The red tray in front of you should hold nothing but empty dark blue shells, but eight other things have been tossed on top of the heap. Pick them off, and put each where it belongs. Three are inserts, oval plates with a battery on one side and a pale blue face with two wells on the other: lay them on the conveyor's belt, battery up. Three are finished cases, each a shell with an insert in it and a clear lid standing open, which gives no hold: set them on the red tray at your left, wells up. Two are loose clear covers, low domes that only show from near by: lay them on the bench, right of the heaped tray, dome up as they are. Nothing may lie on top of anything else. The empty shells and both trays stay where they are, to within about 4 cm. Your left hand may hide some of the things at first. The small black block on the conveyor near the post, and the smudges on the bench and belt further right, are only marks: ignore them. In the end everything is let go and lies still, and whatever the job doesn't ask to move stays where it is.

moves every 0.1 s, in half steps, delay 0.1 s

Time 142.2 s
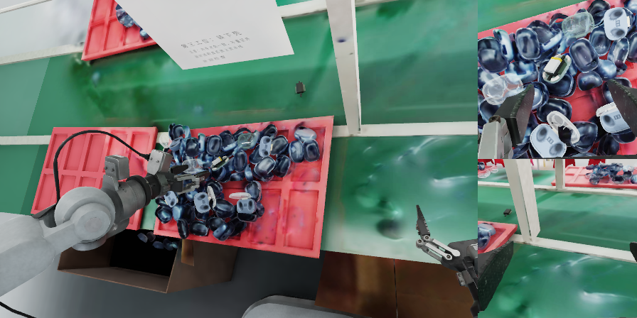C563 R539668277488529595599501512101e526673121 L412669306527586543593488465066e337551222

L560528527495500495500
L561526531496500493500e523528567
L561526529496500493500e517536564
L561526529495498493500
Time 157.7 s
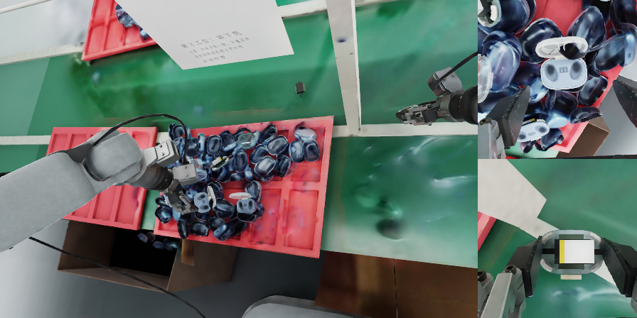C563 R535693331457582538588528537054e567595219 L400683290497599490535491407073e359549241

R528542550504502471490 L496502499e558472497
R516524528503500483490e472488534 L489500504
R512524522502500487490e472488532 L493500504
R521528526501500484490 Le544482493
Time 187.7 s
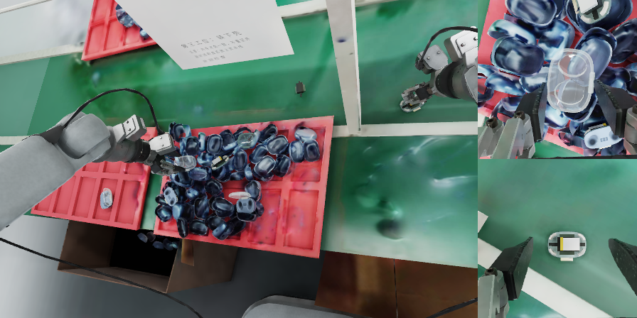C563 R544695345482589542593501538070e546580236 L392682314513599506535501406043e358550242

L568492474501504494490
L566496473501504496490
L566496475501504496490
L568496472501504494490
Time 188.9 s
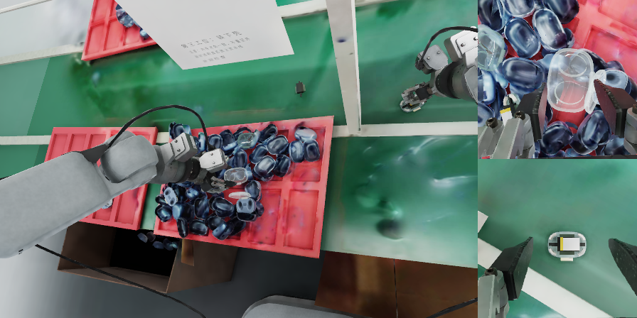C563 R544695345482589542593501538070e546580236 L432680300525596509531501405043e370545241

L570500470501504496490
L568502470499504494490
L566502473501504494490e509510515
L566502473501504496490e505512517
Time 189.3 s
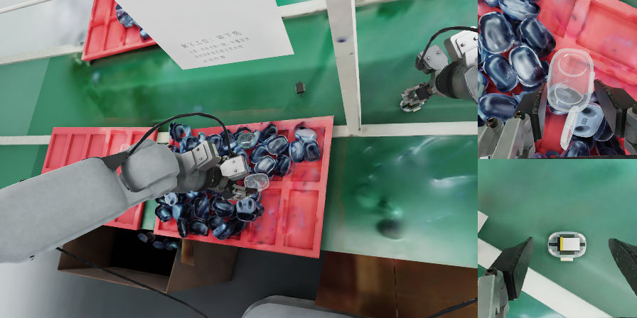C563 R544695345482589542593501538070e546580236 L447680294529595509529501404043e375545243

L571502468501504494490
L571504470501504494490
L569508468501504494490
L568506472501504494490e513520524
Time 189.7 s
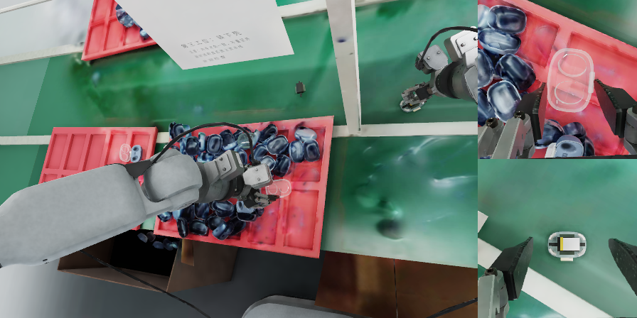C563 R544695345482589542593501538070e546580236 L459680289532594510528500404043e378547246

L566506471e508524529
L570506470501502494490
L570504474502504491490
L564514471501504494490
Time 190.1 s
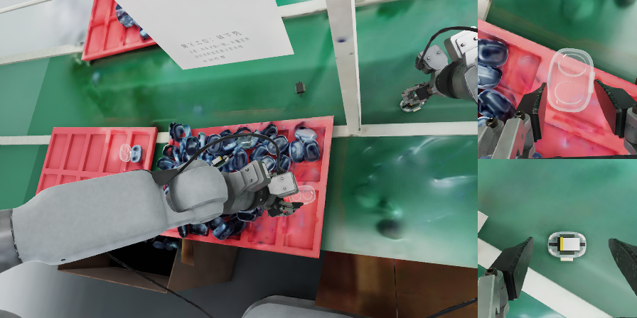C563 R544695345482589542593501538070e546580236 L472682284536593510526500404043e382551251

L562520474e516538538
L559530476501504496490e509554547
L560536476500504490490
L551544478498502492490
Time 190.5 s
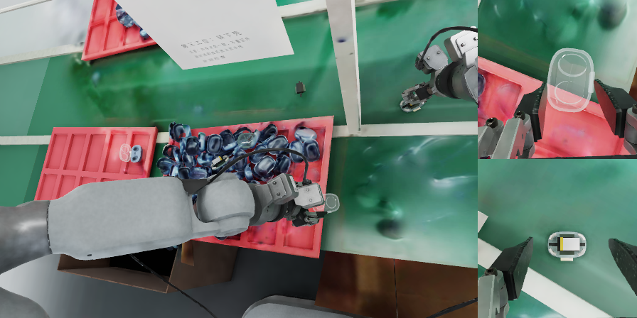C563 R544695345482589542593501538070e546580236 L485687279540591510524500403042e386558258

L547548479499502496490e517566546
L548550483501502496490e508580549
L551550478498502492490
L541552482498502492490
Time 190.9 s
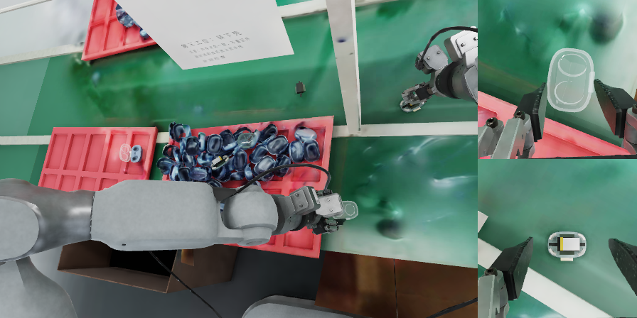C563 R544695345482589542593501538070e546580236 L494697276543590510523500403042e390570266

L530552486e505576534
L513534495502500498490e483572530
L511526496
L508528498
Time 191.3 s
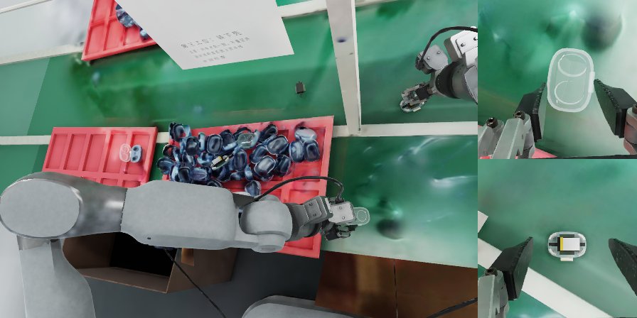C563 R544695345482589542593501538070e546580236 L499706273546588510522500402042e392583272

L504530499500502498490e483556518
L502526500e475560517
L502512502
L504506501
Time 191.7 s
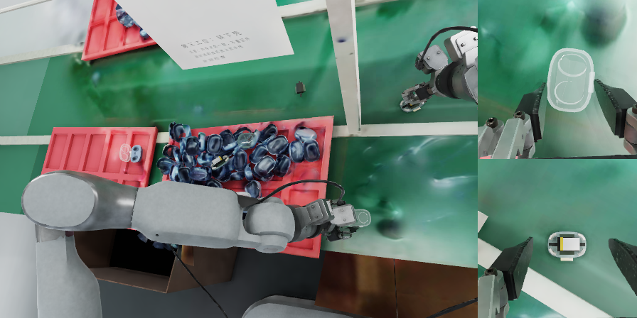C563 R544695345482589542593501538070e546580236 L500711273547588509521499402042e389592275

L501510504
L501514504e485536507
L499516504e481540508
L502508502
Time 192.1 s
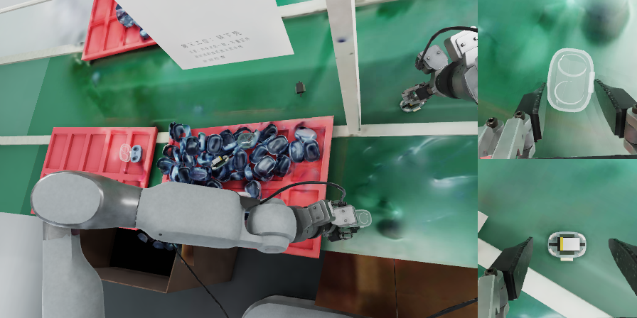C563 R544695345482589542593501538070e546580236 L500714273547588509520500402042e389596276

L501504504
L501504506
L501502504502498498516
L501500504502498498516e486518503
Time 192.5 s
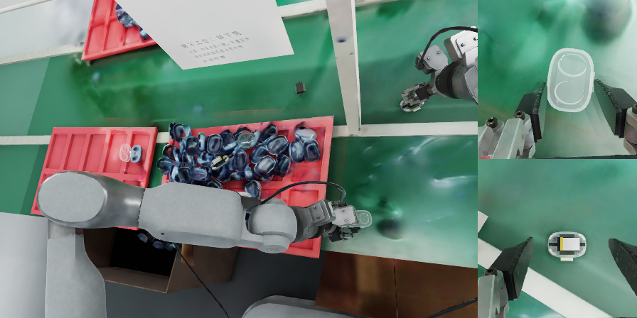C563 R544695345482589542593501538070e546580236 L500715273547588510521499402043e388599276

L498500502500500500512e488516502
hold
L500496502
L498498502
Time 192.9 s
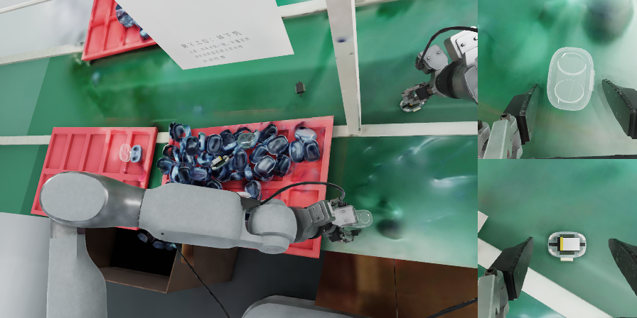C563 R544695345482589542593501538070e546580236 L500715273548587510521500402056e386601277

L499498504
L501498504
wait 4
L498490502500500500509
L498484500500500500509
L496462501500500500506
L494446499500502498500
L489432508501504496500
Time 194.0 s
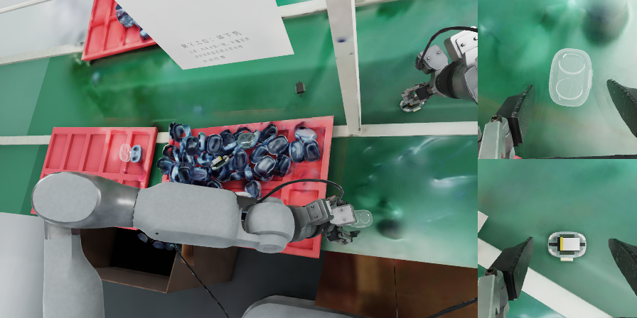C563 R544695345482589542593501538070e546580236 L499710273547587509521499402064e384598276

L480430512504506497500
L470436522504506497500e461434477
L463442528503508495500e458432474
L452452538504506497500
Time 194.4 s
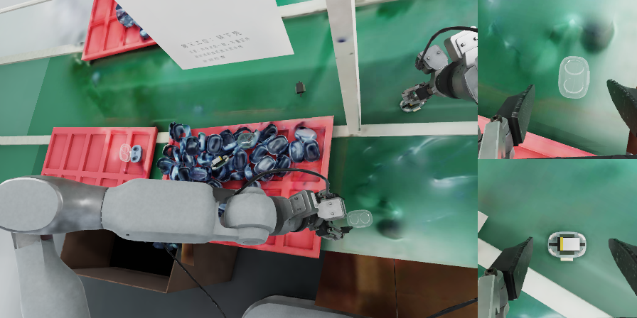C563 R544695345482589542593501538070e546580236 L495697275551586508516499401064e376588273

L452458538502504498500
L452460536502506498500
L450460538504506497500e467446466
L449468541504504497500e473446467
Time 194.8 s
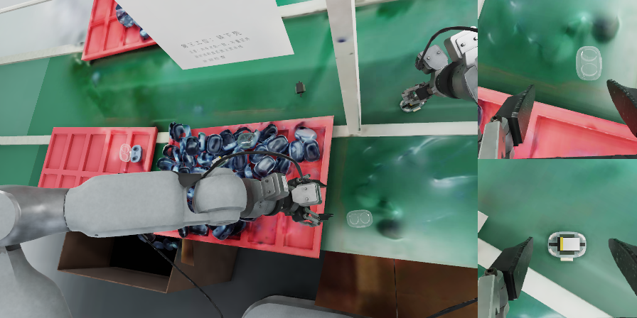C563 R544695345482589542593501538070e546580236 L486688282553584506511500401064e366580267

L445478543504506499500
L442490546502504500500
L443494550502504498500
L442498548501504496500
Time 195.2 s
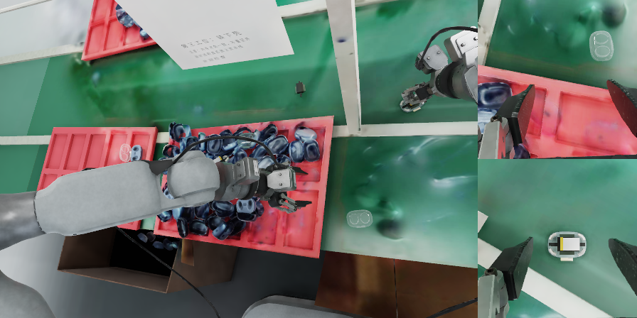C563 R544695345482589542593501538070e546580236 L476684290555584504505502400064e359574262

L443500550502504498500e470494483
L442500546502504498500e477494484
L442498548504504497500
L439500551502504498500
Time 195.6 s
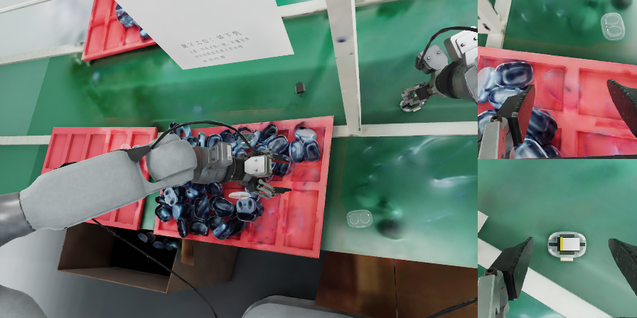C563 R544695345482589542593501538070e546580236 L465683298557582502500502400064e353574259

L440498548502504498500
L441498552504504497500
L442500548502504498500
L440500548502504498500
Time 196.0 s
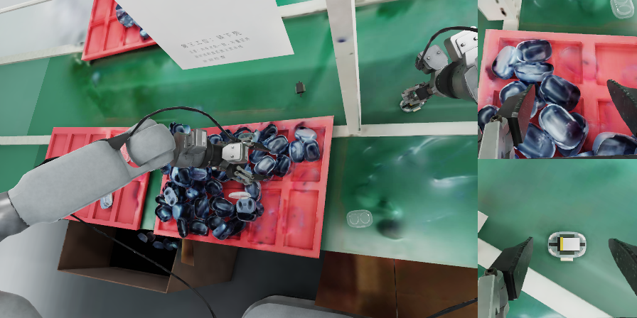C563 R544695345482589542593501538070e546580236 L453682307559581500495504400064e347576257

L438500549502504498500
L440500548502504498500
L442500548504504497500
L440502548502504498500
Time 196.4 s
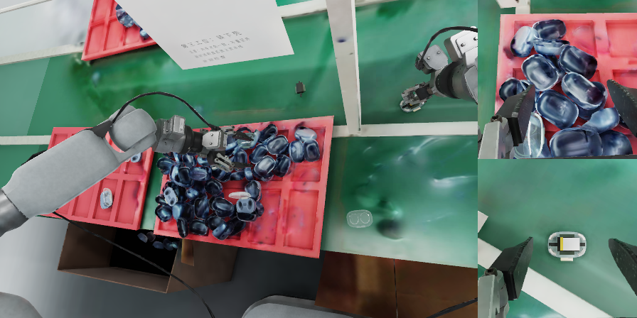C563 R544695345482589542593501538070e546580236 L442682316561579498491505401064e344578256

L438502549501504496500
L462502534
L465506529502500500500e505502505
L466504523500504500500e510504508
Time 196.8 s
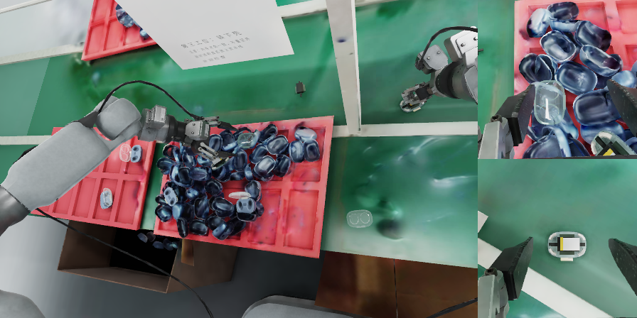C563 R544695345482589542593501538070e546580236 L432682323563578498488507401064e343582257

L461506530500502500500
L479504518
L484506513502502500500
L484504511
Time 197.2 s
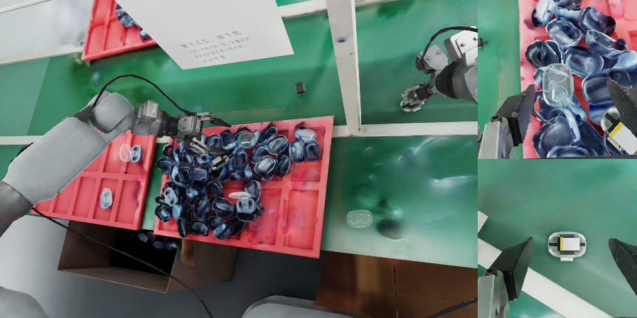C563 R544695345482589542593501538070e546580236 L427682327563577496486507401064e344583258

L483506516
L486504513
L490504510500502498500
L493502507
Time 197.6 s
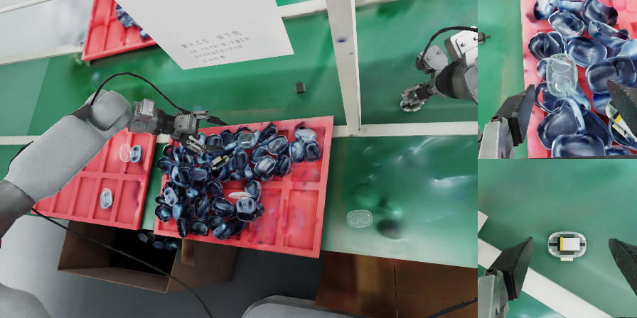C563 R544695345482589542593501538070e546580236 L423683330563577496485507401064e344585259

L491504508
L493502507
L495502507
hold
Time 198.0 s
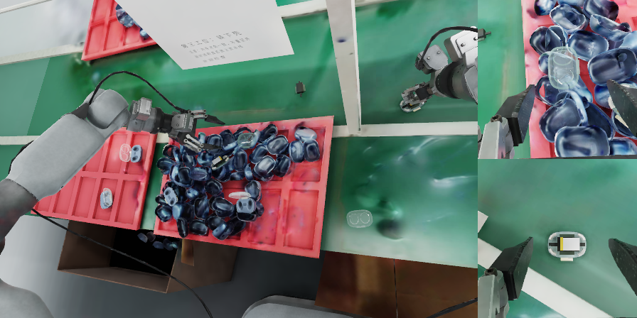C563 R544695345482589542593501538070e546580236 L421684331564577496485507401064e344586259

hold
L504498499
L504498499
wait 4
L508508500500502500490
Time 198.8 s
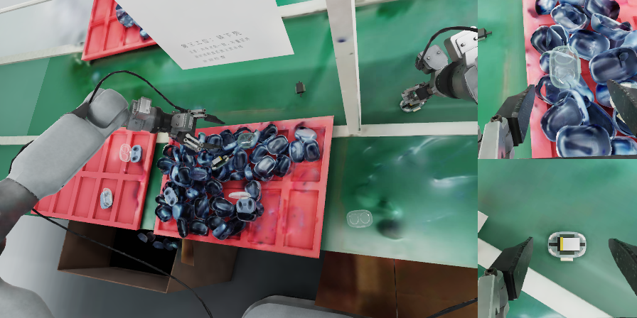C563 R544695345482589542593501538070e546580236 L421684331564577496485507401064e345586260

L515518501500502502490
L527534501497502505493
L535546501497502505500
L537550501
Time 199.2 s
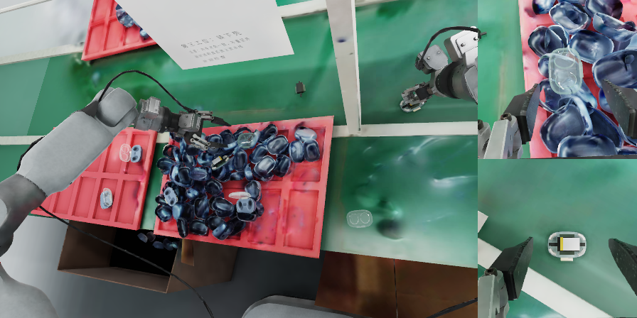C563 R544695345482589542593501538070e546580236 L426689331562578494483506402056e348588262

L531546500498500502500
L522536500
L520528500
L512518500
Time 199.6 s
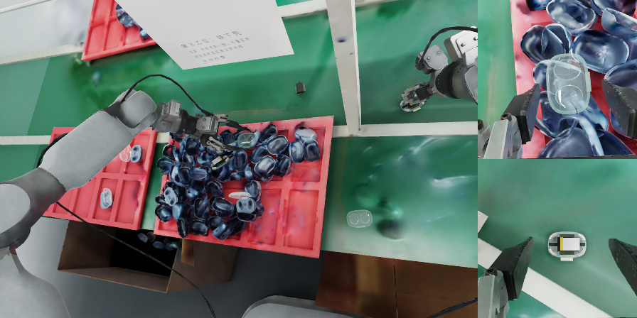C563 R544695345482589542593501538070e546580236 L432697331561579493482505402056e353592266

L506512501
L502506502500500500474
L500504502500500500474
L498500502500498500482
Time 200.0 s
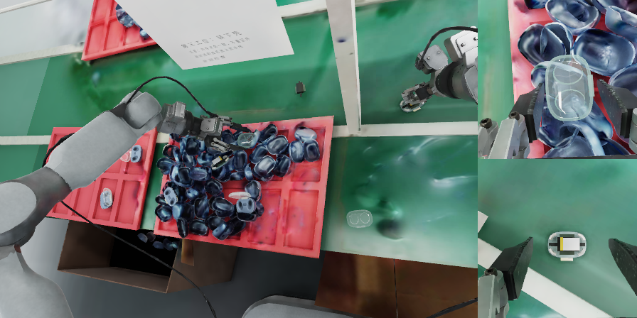C563 R544695345482589542593501538070e546580236 L433699331561579493482505402045e354593267

L498500500500498500488
L498502500500500500488
L498502500500500500488
L496496503
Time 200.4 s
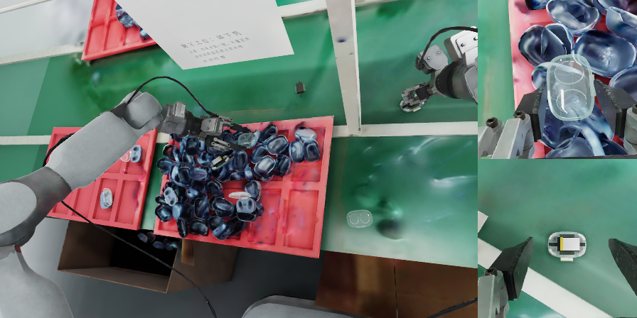C563 R544695345482589542593501538070e546580236 L434699331561579493482505402042e354592267

L498490500
L498474500
L496460501
L493450504
L493446504
